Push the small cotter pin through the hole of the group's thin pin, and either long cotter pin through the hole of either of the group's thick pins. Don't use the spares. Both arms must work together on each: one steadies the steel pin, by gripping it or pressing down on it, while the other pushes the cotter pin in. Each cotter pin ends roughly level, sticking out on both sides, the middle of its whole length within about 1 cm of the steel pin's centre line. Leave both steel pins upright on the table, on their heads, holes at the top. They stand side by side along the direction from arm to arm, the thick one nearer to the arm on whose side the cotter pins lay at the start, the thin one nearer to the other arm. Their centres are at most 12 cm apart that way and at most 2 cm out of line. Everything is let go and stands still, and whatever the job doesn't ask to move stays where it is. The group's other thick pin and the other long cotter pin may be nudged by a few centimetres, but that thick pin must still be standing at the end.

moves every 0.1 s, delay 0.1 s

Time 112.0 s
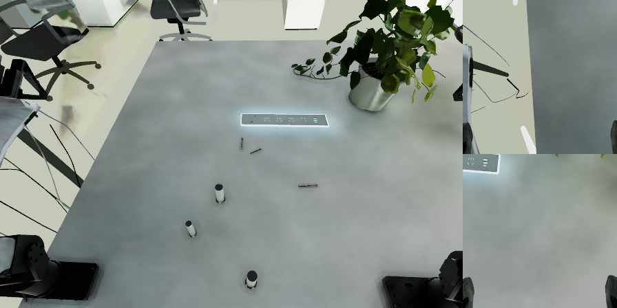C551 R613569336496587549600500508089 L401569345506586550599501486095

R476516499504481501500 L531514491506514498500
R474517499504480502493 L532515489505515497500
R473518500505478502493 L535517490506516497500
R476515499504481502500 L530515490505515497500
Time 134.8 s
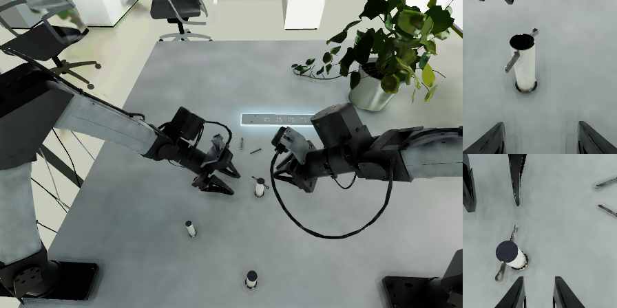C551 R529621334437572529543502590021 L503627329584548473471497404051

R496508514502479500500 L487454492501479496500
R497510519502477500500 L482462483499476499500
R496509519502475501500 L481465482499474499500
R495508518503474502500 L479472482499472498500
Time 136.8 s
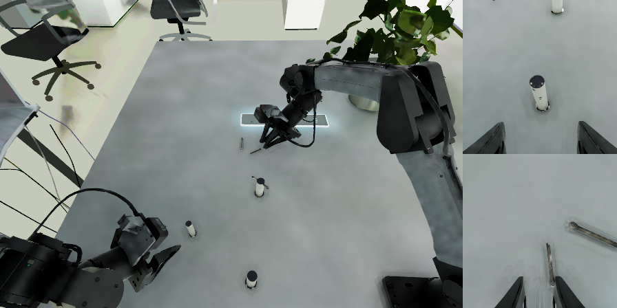C551 R524633366437572471460502591021 L469623294558554561569508428051

R501508503501494502500 L506487499498489490500
R501508503500494502500 L506488498498490490500
R502508502499494501500 L506489498498491491500
R502508501500495502500 L508487499497493491500
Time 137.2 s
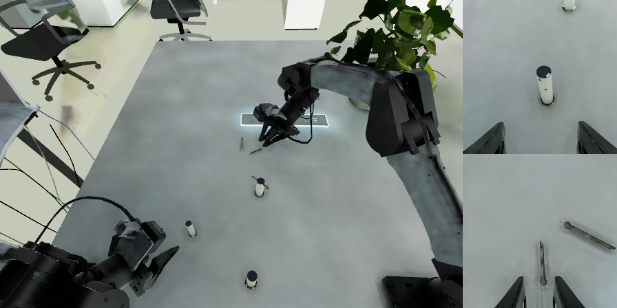C551 R524633368439572468455501589021 L467625293553553566574509433051

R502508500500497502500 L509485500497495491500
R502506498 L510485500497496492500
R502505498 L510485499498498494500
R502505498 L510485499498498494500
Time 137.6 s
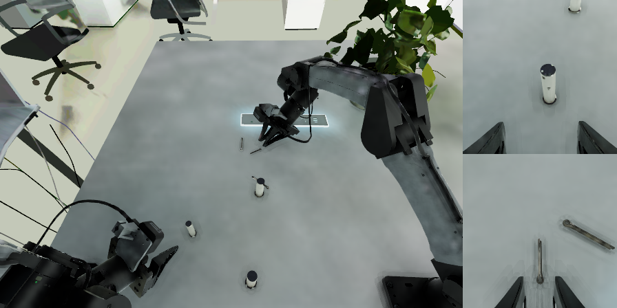C551 R524634368439572468454500589021 L467625293552553567576506435051

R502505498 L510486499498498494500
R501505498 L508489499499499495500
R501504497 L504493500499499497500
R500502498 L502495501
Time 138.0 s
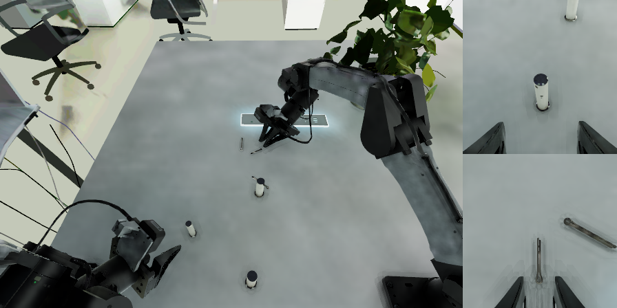C551 R525635368438571467453500588021 L469622293554552567577503436051

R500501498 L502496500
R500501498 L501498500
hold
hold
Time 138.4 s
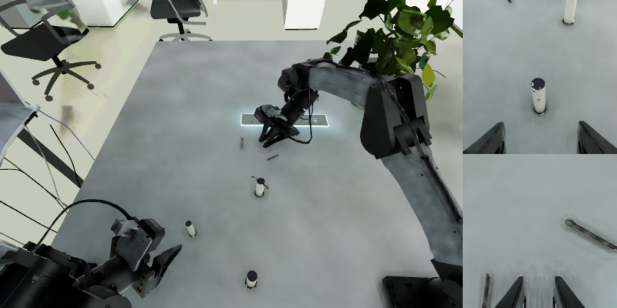C551 R525635368438571467453500588021 L470621293554551567577501436051

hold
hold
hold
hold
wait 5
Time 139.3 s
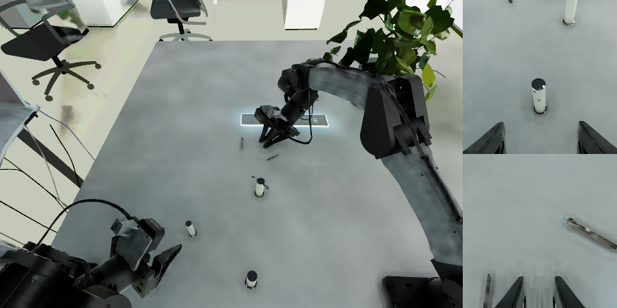C551 R525635368438571466453500588021 L470621293554551567577501436051

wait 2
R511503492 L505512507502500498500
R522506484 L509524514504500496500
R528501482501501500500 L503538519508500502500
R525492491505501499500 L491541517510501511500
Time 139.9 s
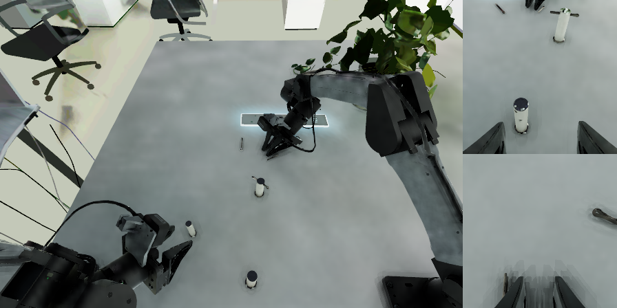C551 R530640362437568463454505589021 L476623296559543568578489439051

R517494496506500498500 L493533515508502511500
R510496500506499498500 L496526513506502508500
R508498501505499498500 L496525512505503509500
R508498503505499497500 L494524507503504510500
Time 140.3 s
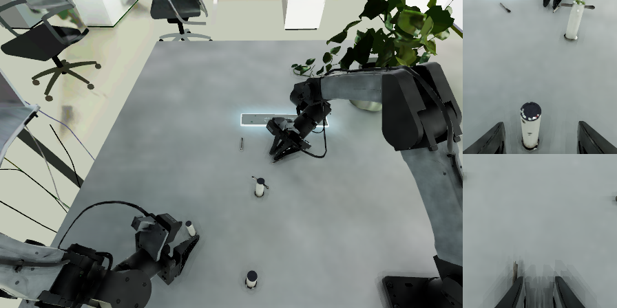C551 R532640360436568465454503589021 L477630301558540571579494439051

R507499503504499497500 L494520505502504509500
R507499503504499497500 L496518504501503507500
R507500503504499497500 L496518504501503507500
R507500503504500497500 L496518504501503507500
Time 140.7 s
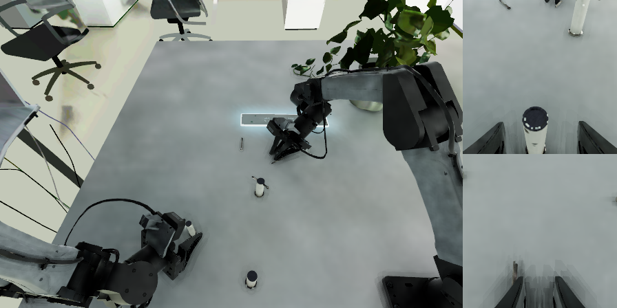C551 R532640360436568465454502589021 L478633303557541571579497439051

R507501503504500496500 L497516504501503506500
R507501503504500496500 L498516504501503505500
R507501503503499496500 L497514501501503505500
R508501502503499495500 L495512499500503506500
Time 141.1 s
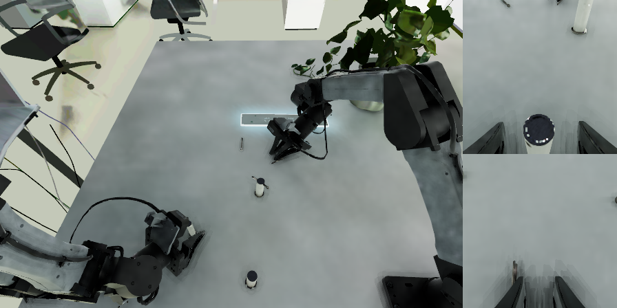C551 R532640360435568465454502589021 L479635305557541571579498438051

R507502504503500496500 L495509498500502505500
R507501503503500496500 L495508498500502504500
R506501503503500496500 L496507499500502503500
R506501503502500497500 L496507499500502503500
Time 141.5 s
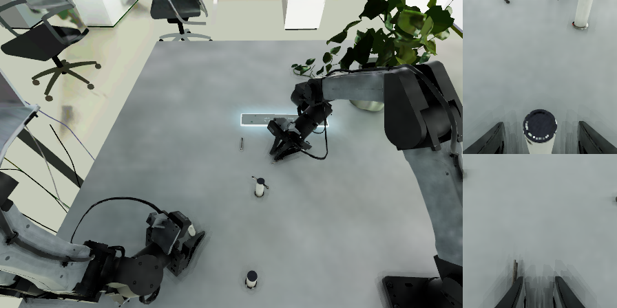C551 R533640360436569466454501589021 L479635304557542571578499438051

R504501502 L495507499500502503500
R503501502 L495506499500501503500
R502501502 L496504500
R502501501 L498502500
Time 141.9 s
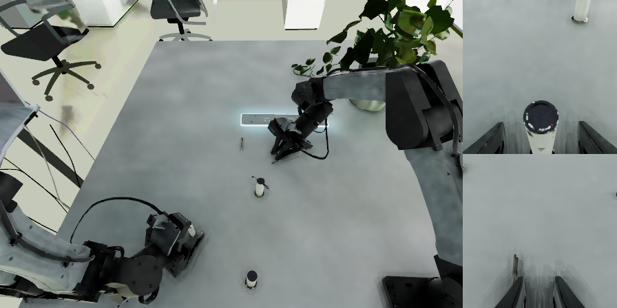C551 R534640360437570467454501589021 L478637304557543570577500437051

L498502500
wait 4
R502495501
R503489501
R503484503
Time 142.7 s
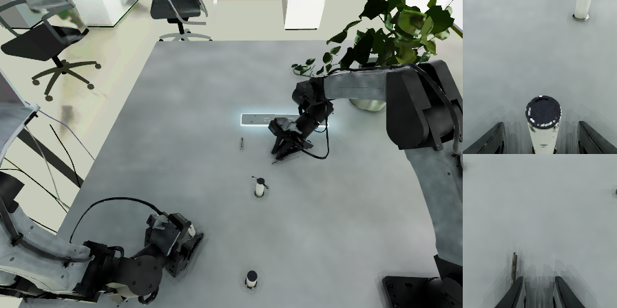C551 R535640360438571467454502589021 L478637304557543570577501437051

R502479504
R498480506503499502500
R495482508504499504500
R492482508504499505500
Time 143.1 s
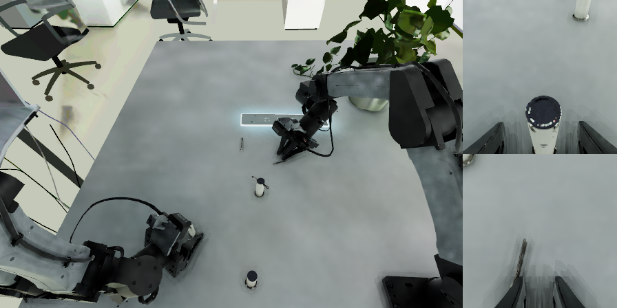C551 R538640360441573465454505589021 L478637304557543570577501437051

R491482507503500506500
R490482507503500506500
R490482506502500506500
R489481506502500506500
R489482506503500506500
